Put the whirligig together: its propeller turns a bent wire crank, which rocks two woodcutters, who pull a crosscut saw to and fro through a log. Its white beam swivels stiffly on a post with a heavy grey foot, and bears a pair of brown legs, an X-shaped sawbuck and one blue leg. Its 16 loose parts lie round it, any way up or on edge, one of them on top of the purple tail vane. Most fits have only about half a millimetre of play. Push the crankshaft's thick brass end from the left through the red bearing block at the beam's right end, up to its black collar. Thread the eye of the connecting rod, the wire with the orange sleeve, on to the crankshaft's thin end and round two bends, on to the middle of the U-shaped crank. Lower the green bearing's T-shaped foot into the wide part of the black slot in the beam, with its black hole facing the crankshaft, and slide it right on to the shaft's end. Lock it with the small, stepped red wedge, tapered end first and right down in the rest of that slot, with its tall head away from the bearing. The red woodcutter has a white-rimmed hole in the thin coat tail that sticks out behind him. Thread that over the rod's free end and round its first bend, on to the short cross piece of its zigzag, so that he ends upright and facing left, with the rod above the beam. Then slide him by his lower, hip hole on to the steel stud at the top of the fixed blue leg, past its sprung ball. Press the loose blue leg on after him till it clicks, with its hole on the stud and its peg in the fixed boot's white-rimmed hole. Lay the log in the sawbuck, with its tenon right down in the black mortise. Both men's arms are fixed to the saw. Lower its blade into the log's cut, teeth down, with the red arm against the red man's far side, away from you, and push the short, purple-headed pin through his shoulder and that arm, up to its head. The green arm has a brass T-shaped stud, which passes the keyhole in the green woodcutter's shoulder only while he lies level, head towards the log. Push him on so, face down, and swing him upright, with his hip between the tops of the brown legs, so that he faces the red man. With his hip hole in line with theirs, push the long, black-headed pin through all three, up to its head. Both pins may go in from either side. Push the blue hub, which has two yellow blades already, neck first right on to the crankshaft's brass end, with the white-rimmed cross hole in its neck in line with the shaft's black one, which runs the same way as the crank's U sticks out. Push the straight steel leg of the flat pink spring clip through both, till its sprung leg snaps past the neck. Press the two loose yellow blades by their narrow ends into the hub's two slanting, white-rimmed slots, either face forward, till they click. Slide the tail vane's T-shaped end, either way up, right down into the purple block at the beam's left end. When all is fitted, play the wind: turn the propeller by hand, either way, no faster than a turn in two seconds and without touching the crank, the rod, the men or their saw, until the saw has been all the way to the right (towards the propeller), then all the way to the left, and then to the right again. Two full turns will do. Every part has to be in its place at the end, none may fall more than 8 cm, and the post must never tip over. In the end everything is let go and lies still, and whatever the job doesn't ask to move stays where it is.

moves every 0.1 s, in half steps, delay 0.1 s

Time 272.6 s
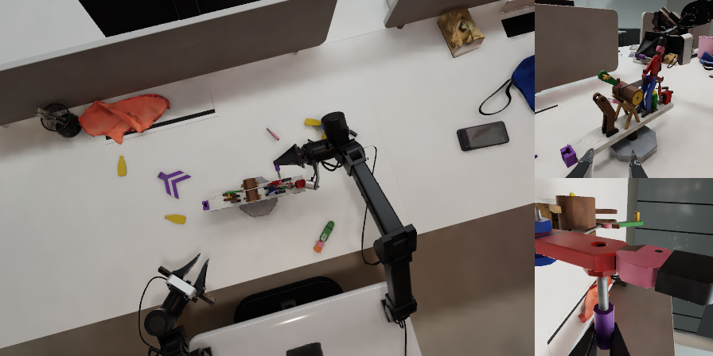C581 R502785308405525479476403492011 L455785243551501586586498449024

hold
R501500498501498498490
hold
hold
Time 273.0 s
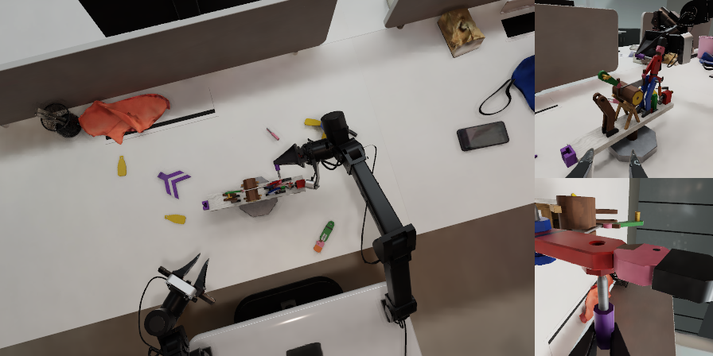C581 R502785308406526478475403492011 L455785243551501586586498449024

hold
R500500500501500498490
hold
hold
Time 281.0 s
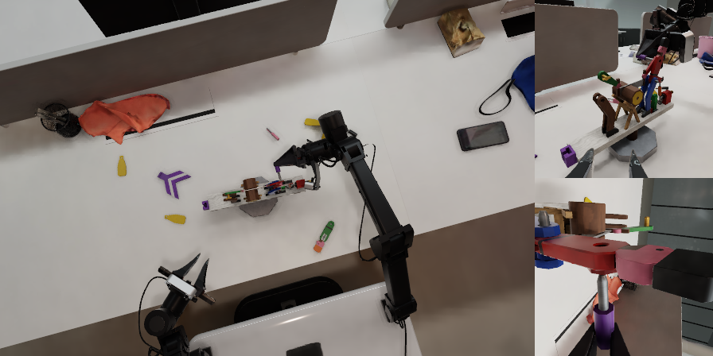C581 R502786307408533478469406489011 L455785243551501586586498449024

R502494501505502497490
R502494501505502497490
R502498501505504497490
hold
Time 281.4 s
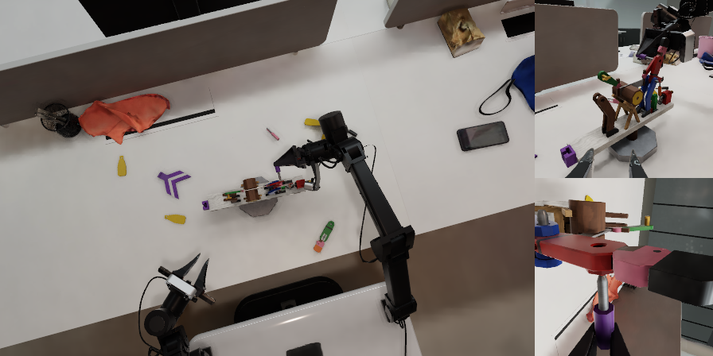C581 R502785307408534479468406487011 L455785243551501586586498449024

R500498500504502499490
R500500500504502499490
hold
hold
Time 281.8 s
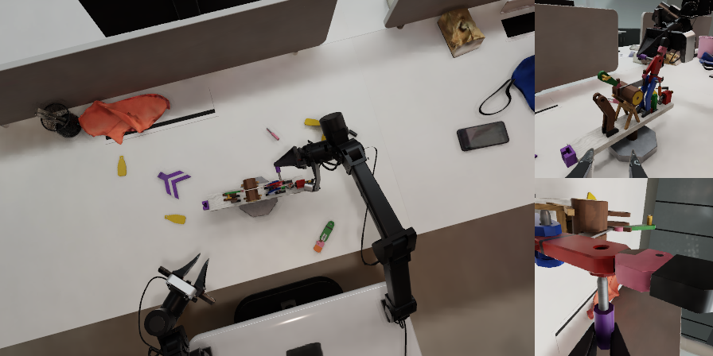C581 R502785307408535481467407485011 L455785243551501586586498449024

hold
hold
hold
hold
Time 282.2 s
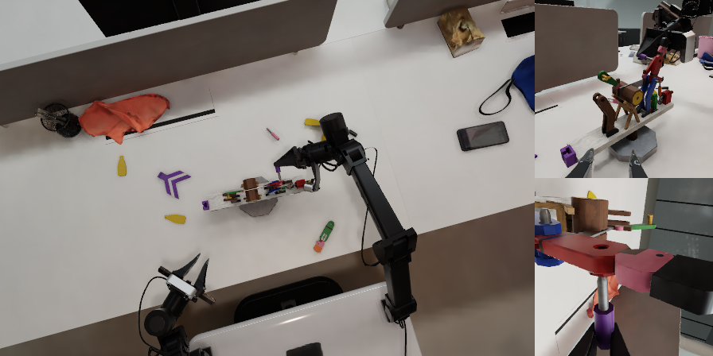C581 R502785307408535482467407485011 L455785243551501586586498449024

hold
hold
R501500498
R501500496
R501500496501502498490
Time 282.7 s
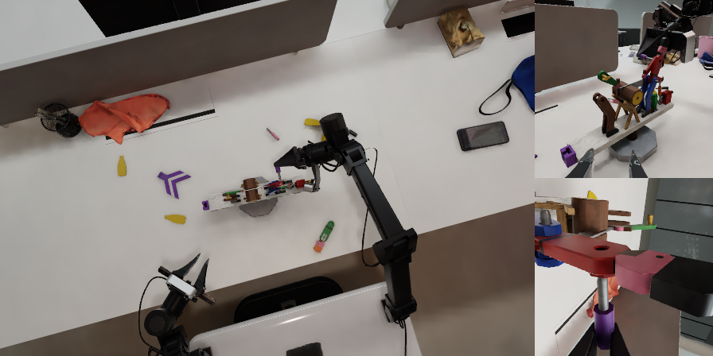C581 R502785306408535482467407485011 L455785243551501586586498449024

hold
R501498498
R501500496
hold
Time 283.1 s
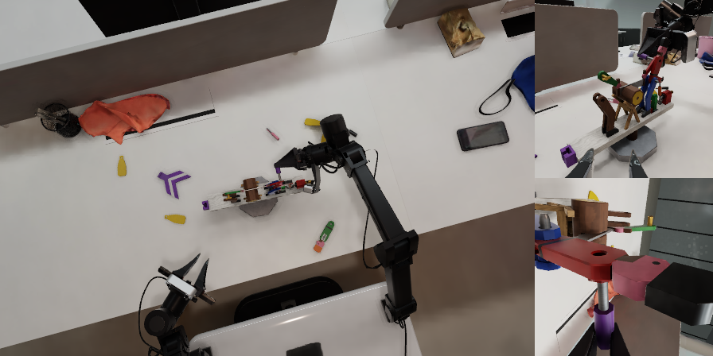C581 R502785306408536482466407485011 L455785243551501586586498449024

R501500498
hold
hold
hold
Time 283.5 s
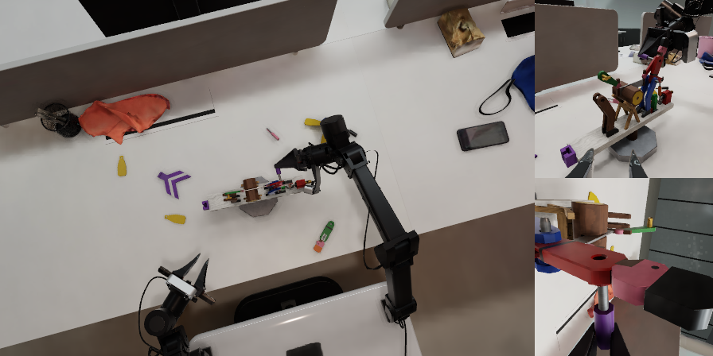C581 R502785306408536482466407485011 L455785243551501586586498449024

hold
R502500499
hold
R502500499
R502500499
R504500499
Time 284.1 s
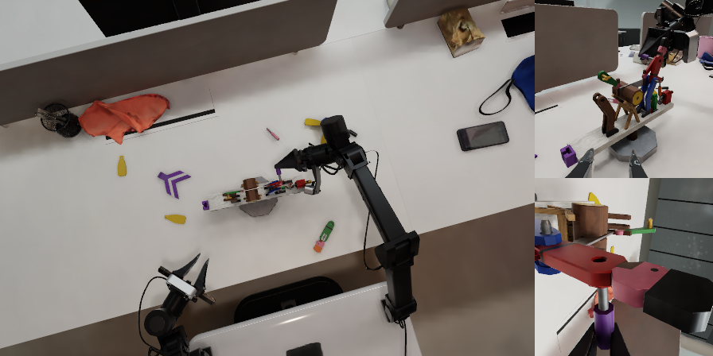C581 R503785305408536482466407485011 L455785243551501586586498449024

R503500497
R503500497
R503500497
hold
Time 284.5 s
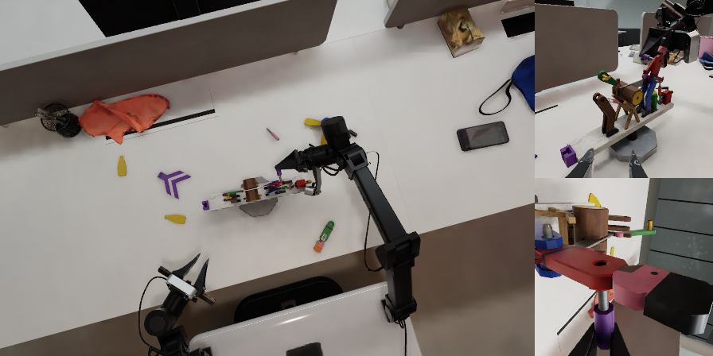C581 R503785305408536483466407485011 L455785243551501586586498449024

R503500497
R504500495
R502500494
R502500494
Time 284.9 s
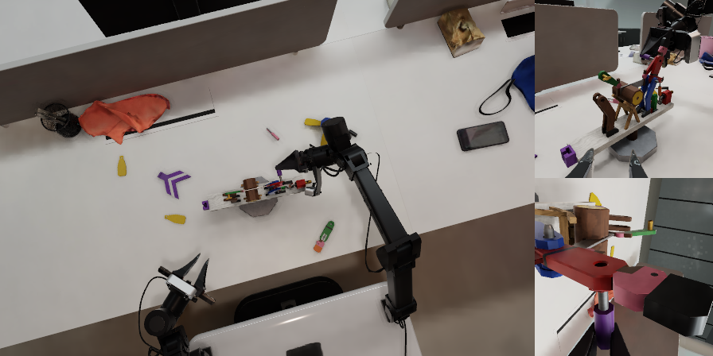C581 R503784304408537483466407484011 L455785243551501586586498449024

hold
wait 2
R501500496
R502500494500500500490
R502500494
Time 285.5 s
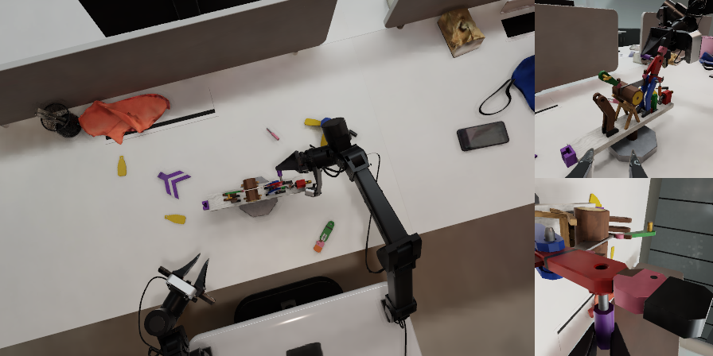C581 R503784304408537483466407485011 L455785243551501586586498449024

R500500494
R499500496
R499500496
R499500496
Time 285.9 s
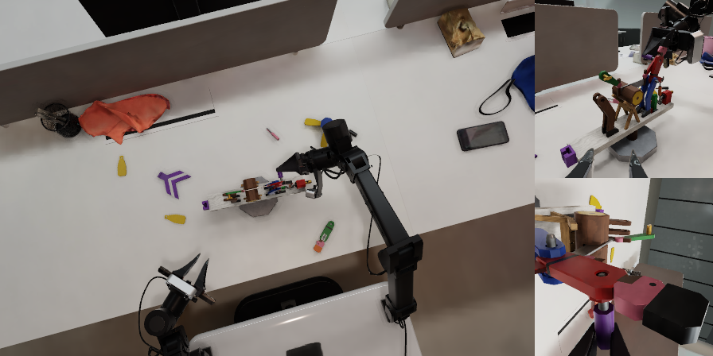C581 R504785303408537483466407485011 L455785243551501586586498449024

R499500496
R499500496
R499500496
R499500496
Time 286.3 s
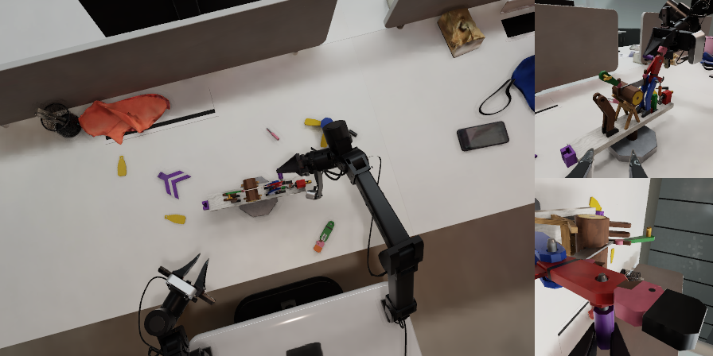C581 R504785302408536483466407485011 L455785243551501586586498449024

R499500496
R499500496
R499502496
R499500496
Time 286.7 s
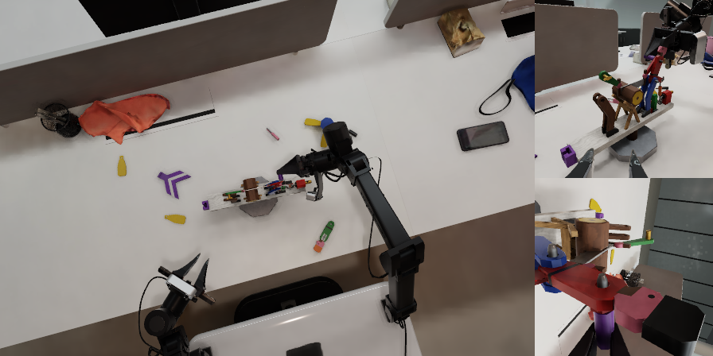C581 R504785301408536483466407485011 L455785243551501586586498449024

R501500496
hold
R501500498
hold
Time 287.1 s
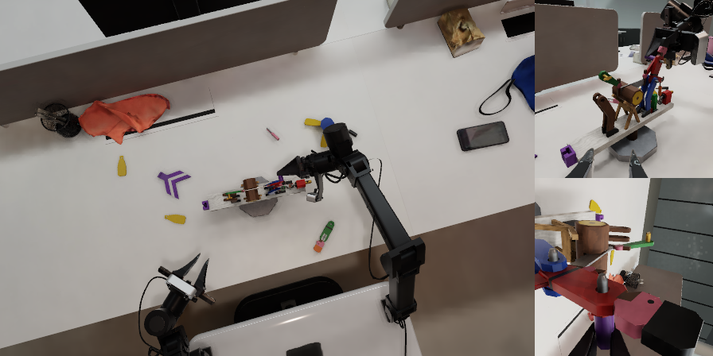C581 R504785300408536483466407484011 L455785243551501586586498449024

hold
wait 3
R498500499
R498500499500500500514
R498500499500500500512
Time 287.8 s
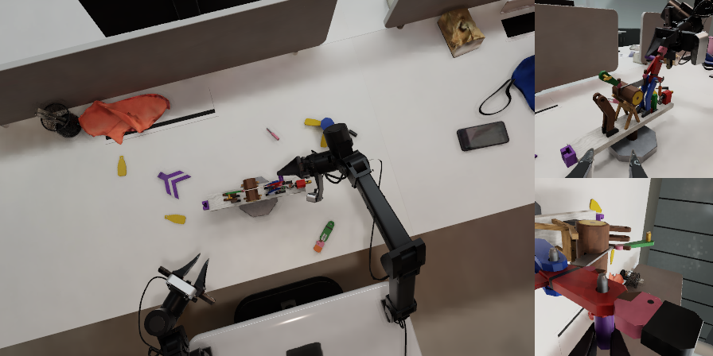C581 R504785300408537483466407484012 L455785243551501586586498449024

R498498499500500500510
hold
hold
hold
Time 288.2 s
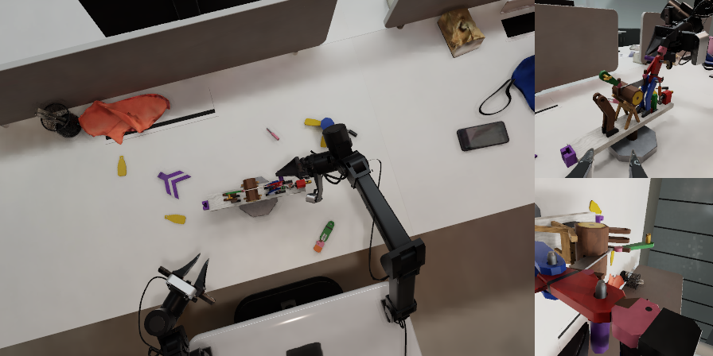C581 R504785300409537483466407485022 L455785243551501586586498449024

R509496505
R517494507
R521492506
R522490504
R518492501
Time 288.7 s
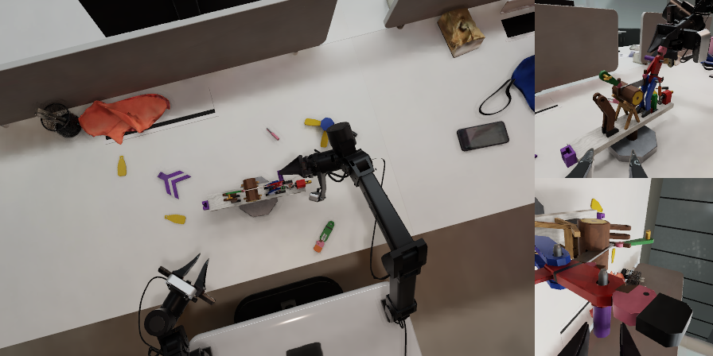C581 R507783301409537484465408485022 L455785243551501586586498449024

R511496499
R511496499
R512494501
R514494502
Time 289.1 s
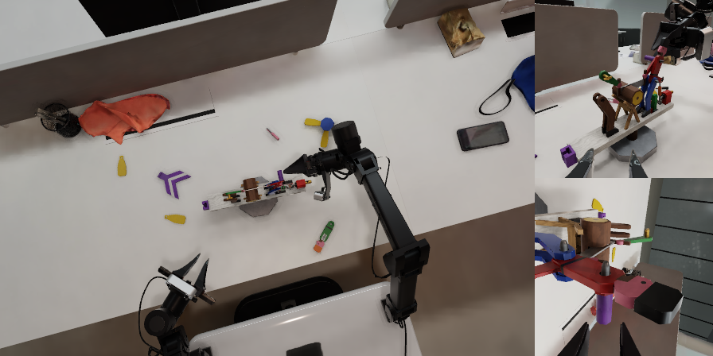C581 R510782301409537484465408485022 L455785243551501586586498449024

R512494501
R508500500
hold
hold
